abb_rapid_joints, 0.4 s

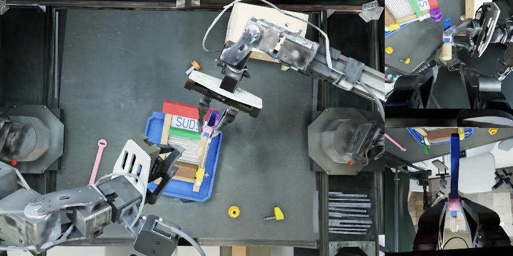R joints -28 8 -2 55 89 82, 15 -42 286, -75 32 -57, -39 -92 1, 18. L joints -17 -4 -13 29 71 13, -36 18 393, 26 -66 -71, 76 -31 57, 36. Camera -4 -1 859, 5 -2 -100, 1 -100 2
T_ROB_R: MoveAbsJ [-27.7,8.1,-1.6,55.4,89.3,81.9], vmax, fine, tool0;
T_ROB_R: g_MoveTo 17.6;
T_ROB_L: MoveAbsJ [-17.3,-4.2,-13.1,28.6,71.1,13.4], vmax, fine, tool0;
T_ROB_L: g_MoveTo 35.7;

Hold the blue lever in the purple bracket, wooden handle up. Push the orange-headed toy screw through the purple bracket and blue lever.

T_ROB_R: g_MoveTo 0.0;
T_ROB_L: MoveAbsJ [-17.5,-3.0,-13.2,28.8,71.1,12.8], vmax, fine, tool0;
T_ROB_L: g_MoveTo 35.4;
